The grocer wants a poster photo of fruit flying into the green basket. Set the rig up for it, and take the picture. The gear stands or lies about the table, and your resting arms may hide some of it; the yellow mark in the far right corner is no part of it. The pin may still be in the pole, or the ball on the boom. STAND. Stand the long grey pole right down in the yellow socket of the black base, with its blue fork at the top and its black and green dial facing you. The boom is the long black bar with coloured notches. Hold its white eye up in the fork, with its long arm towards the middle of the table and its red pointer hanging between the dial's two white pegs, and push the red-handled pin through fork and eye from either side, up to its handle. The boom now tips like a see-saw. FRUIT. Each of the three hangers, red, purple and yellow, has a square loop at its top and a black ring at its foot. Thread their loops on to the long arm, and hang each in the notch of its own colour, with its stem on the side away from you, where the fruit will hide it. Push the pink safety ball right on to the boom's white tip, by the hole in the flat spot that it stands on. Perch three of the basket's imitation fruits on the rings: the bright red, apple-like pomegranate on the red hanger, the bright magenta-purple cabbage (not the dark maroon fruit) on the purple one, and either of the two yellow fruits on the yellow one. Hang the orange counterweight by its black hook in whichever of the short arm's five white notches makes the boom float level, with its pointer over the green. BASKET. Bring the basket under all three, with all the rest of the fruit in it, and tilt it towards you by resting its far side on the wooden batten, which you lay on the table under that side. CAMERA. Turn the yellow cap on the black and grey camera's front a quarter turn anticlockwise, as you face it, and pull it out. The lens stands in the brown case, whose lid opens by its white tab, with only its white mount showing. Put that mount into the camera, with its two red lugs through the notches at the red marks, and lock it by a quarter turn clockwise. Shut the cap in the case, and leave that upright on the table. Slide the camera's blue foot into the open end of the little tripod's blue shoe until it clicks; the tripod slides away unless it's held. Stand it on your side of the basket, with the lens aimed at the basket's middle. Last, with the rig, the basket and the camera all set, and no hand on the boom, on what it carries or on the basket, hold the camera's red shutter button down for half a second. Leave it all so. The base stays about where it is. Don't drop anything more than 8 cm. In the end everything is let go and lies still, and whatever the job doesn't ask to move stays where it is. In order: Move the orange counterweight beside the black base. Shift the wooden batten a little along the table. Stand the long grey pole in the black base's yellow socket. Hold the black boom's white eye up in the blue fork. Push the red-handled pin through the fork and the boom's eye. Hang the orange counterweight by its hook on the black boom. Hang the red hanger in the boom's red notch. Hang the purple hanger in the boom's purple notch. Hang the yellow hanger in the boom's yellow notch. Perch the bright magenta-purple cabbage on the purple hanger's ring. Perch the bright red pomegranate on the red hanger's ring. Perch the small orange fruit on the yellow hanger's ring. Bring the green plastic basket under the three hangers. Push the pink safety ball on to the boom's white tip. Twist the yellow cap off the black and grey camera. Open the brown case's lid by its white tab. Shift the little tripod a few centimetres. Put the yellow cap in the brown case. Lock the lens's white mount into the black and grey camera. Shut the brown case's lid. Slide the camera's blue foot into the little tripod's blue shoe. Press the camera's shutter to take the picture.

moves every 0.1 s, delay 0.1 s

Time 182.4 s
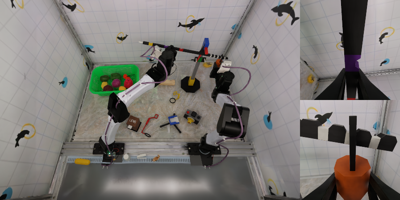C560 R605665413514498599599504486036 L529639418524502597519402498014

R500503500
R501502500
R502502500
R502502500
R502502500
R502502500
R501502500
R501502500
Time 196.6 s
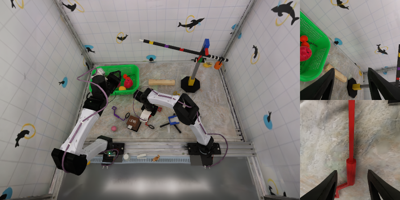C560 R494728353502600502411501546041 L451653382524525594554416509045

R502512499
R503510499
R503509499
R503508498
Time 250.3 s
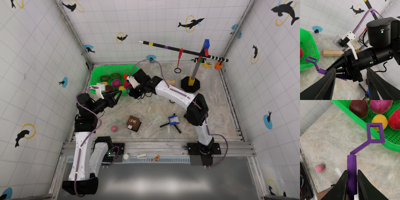C560 R466684373435573519559534573012 L457658354565516574567441454042

R533461490492500508490 L511481514505490484500
R534462487491500509490 L514479514505490483500
R538460486490501509490 L521482512505492481500
R533464486491501508490 L513481513505492483500
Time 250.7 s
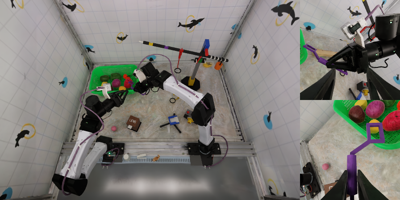C560 R475675376430569517558542569012 L465658355566509575559432456042

R533462486491501509490 L513481514504491482500
R533463485489502509490 L516479512504491481500
R538462486488503509490 L524479507504492480500
R533466485489502508490 L516480508504492482500
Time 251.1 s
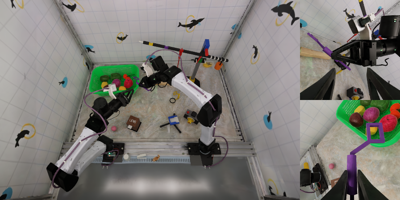C560 R483668378426565516558550565012 L472658356566503575552425458042

R534465484489503508490 L515477508504490480500
R535463483487504509490 L518475506504489478500
R539460485486505509490 L526475501504491476500
R540459487485507509490 L528475499503490475500
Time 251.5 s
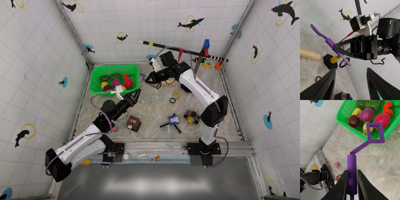C560 R493663381423562515559559556012 L482658356564495576542419460042

R538459485484507509490 L525473498502488473500
R534464481484507509490 L522471497502488473500
R531471479482507508490 L520469494501487471500
R528475478482507507490 L521470493500486470500
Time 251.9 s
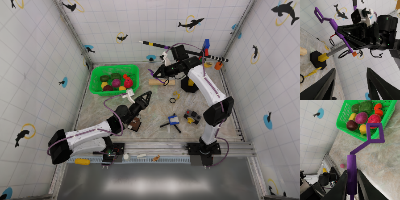C560 R506657385421560516560570539012 L498659352560488579530412463042

R525477479482507506490 L522469491499487470500
R523480478482507505490 L522469490499486470500
R522484478481507505490 L521470489498486469500
R520488478480507505490 L522477487497487470500
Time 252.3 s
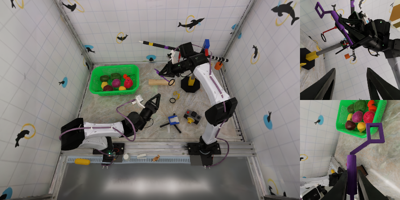C560 R513655385421560515561575524012 L509659348553481583519408467042

R520492478477509504490 L523485488495487472500
R520494477475510504490 L524490490493488473500
R514493477480507504490 L514490495494490478500
R514495476478508504490 L509492500495492482500
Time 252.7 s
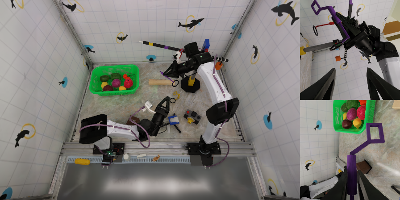C560 R520656385422561512562579504012 L521658343541475588503404471042

R514498475476509503490 L507494503496493485500
R515502474473512503490 L508495506497495489500
R515505473470513503490 L507497507498497493500
R514508471469514502490 L504497505498498495500
